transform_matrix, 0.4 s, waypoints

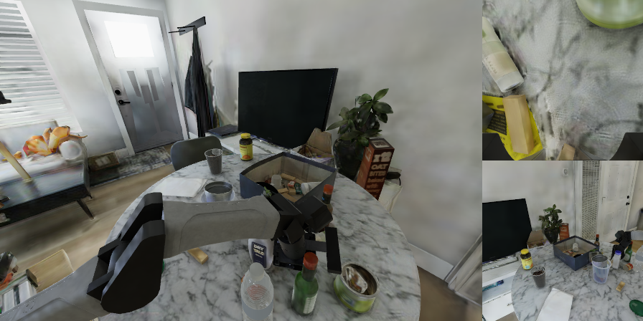R 545 -206 22, 39 0 -92, -85 -39 -36, 38. Camera 224 -354 511, 67 59 -45, 64 -77 -5
matrix: 0.356 -0.848 0.392 0.545 -0.922 -0.386 0.001 -0.206 0.151 -0.362 -0.920 0.022; gripper: 0.038

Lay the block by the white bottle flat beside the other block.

matrix: 0.363 -0.847 0.388 0.544 -0.919 -0.395 -0.004 -0.203 0.157 -0.354 -0.922 0.023
